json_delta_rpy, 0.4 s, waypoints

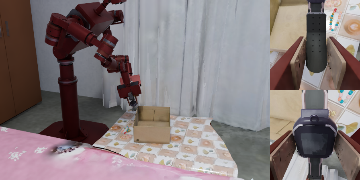R 354 -105 183, 12 32 -94, -91 -34 -23, 43. L 315 -5 187, 35 -53 -77, -92 -36 -17, 20. Camera 959 -1740 905, -32 88 -34, 94 34 0

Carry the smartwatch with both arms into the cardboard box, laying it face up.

{"right": {"position": {"x": 74.2, "y": -13.2, "z": 33.4}, "rotation": {"roll": 4.0, "pitch": -5.7, "yaw": -1.5}, "grip": 0.43}, "left": {"position": {"x": 74.2, "y": -18.9, "z": 50.4}, "rotation": {"roll": 6.3, "pitch": -4.8, "yaw": -1.0}, "grip": 0.19}}
